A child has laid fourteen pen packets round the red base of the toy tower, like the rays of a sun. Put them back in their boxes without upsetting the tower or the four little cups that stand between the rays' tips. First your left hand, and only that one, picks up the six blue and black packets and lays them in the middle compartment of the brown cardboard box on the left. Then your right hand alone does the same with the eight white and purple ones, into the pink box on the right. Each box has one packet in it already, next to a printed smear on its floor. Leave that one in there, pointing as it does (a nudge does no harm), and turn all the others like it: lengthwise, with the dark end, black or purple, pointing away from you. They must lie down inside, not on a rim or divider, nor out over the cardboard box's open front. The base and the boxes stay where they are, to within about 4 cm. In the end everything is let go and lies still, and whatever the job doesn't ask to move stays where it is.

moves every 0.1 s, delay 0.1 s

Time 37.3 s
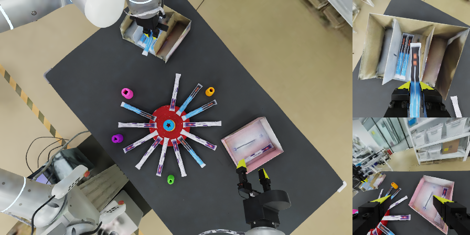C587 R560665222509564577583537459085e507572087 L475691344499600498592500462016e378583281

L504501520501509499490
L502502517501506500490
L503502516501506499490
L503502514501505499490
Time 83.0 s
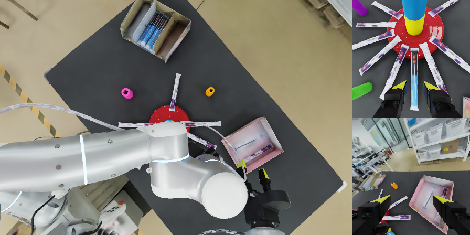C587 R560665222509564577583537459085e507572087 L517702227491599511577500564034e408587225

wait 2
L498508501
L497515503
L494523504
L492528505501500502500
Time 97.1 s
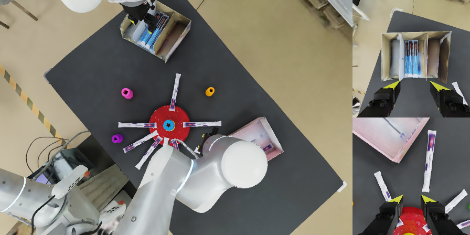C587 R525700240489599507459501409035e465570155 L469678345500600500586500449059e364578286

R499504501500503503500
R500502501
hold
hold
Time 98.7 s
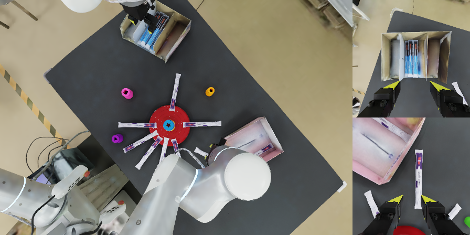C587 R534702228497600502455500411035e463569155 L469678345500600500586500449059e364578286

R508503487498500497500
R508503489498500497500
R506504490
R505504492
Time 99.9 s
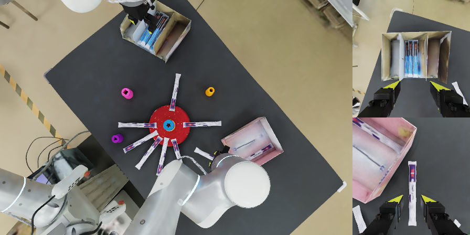C587 R538706222500600500455500411035e463570156 L469678345500600500586500449059e364578286

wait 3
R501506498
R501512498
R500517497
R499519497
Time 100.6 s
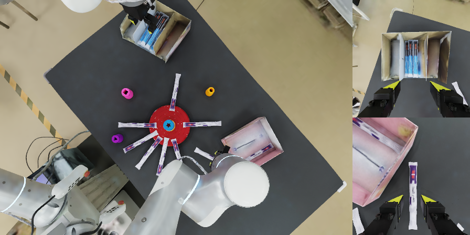C587 R539709221501600500455500411035e464571157 L469678345500600500586500449059e364578286

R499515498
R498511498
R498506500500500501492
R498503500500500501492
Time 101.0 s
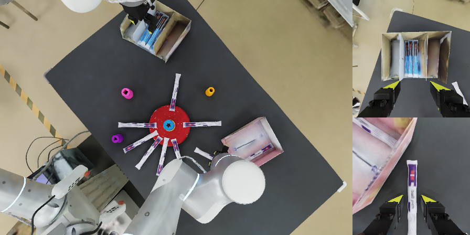C587 R539713221501600500455500411032e465573158 L469678345500600500586500449059e364578286

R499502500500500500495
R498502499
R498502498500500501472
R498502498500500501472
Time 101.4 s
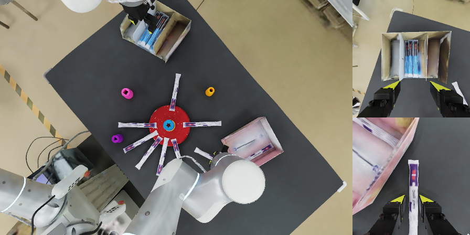C587 R539713221501600500455501410016e465573158 L469678345500600500586500449059e364578286

R498500498500500501484
R498497498500500500485
R498487498500500500485
R498476499
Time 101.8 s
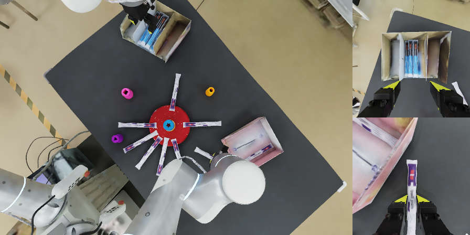C587 R538712220500600499456500410016e464571157 L469678345500600500586500449059e364578286

R501461502
R502452503
R506450505501496500490
R510452507502492500490
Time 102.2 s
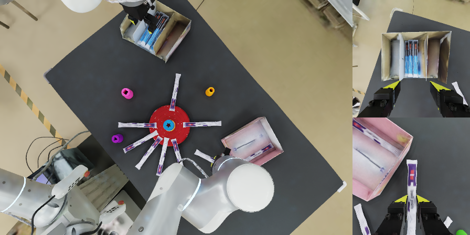C587 R538698220500600498458498409016e463566151 L469678345500600500586500449059e364578286

R521464509502487499490
R528475509502483499490
R533489509502482500490
R536497509501482501490
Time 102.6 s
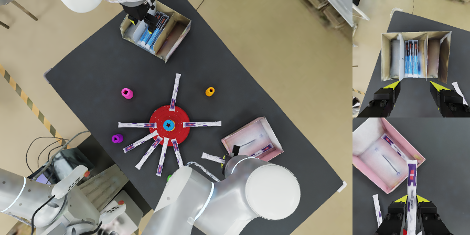C587 R548688223501600499482500402016e469565146 L469678345500600500586500449059e364578286

R537503509501482501490
R537505510501482501490
R536506509501482501490
R536507510501483501490
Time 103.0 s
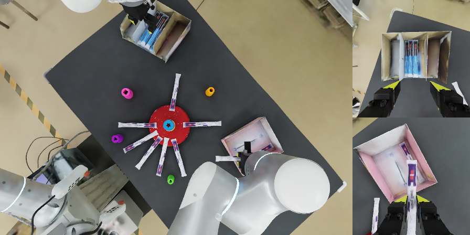C587 R561689225501600499510499401016e480571146 L469678345500600500586500449059e364578286

R523504507501491500490
R520505507501490500490
R518505507501485500490
R516504506501490500490
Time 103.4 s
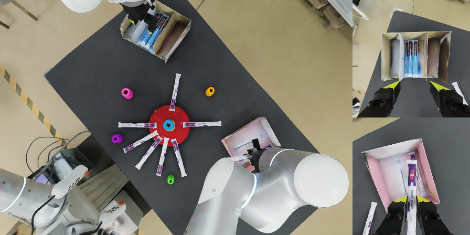C587 R570691228501600500530500404016e489576146 L469678345500600500586500449059e364578286

R514505503500490501490
R512505504500487500490
R511504505501489500490
R508505503500492500490
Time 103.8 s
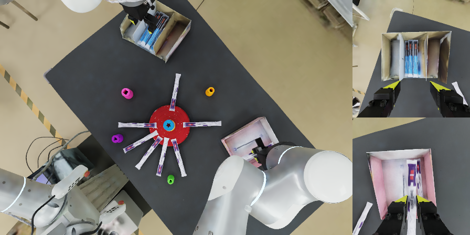C587 R575693229501600500544500410016e493580146 L469678345500600500586500449059e364578286

R507504503500494500490
R506503503500495500490
R505502502500496500490
R505502502
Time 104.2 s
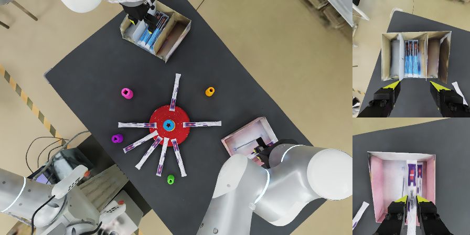C587 R578694229501600500551500414016e496583147 L469678345500600500586500449059e364578286

R504503502
R504503502
R503502501
hold
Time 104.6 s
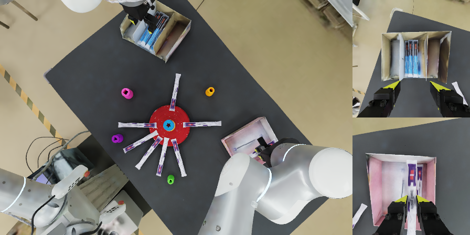C587 R579695230501600500551500414016e497584147 L469678345500600500586500449059e364578286

hold
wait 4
R500505501
R501510501500501500490
R501520500
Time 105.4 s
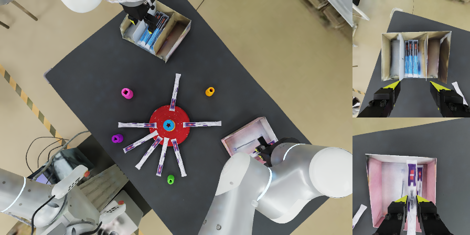C587 R580697230501600500551500414016e497585148 L469678345500600500586500449059e364578286

R501528500
R499531499
R497531498
R497522498
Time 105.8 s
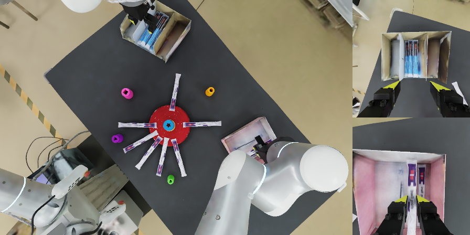C587 R580706230501600500551500414016e499589150 L469678345500600500586500449059e364578286

R498515498
R499508499500501501514
R499505500500501501507
R500500500500501500505
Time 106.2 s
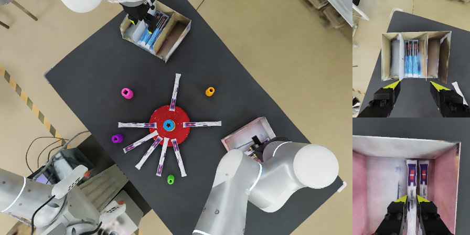C587 R580710230500600500551500414024e499591151 L469678345500600500586500449059e364578286

R500496501
R500487501
R500479500
R501468501
